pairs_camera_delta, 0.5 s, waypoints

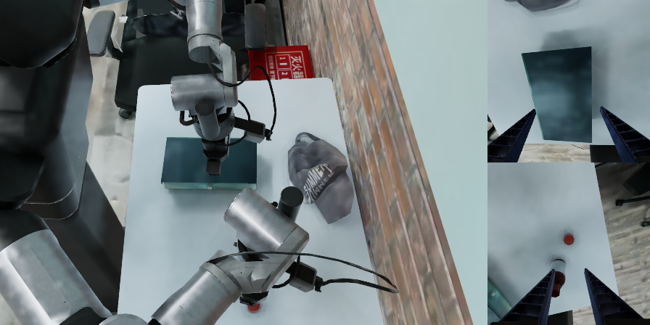R 19 251 922, 1 54 84, -26 81 -52, 46. L -56 -21 1111, 10 41 91, -8 91 -40, 102. Camera 1057, 0 -54 -84

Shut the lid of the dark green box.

R: position x=+0 y=+0 z=+0 grip=+1 | L: position x=+2 y=-16 z=-27 rotation rx=-3.4 ry=+0.3 rz=+0.1 grip=+1
